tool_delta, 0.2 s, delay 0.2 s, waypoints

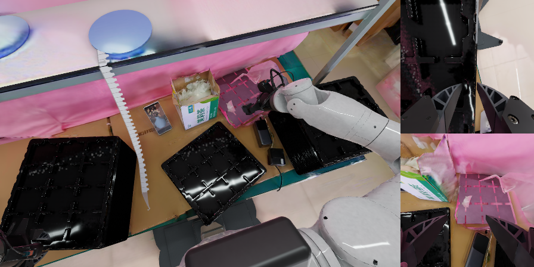R 221 677 424, -31 83 47, 84 1 55, 80. L -468 648 -90, 2 100 -1, 3 -1 -100, 40. Camera 872, 0 92 39, 100 0 0

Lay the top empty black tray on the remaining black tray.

L501500491501500501502
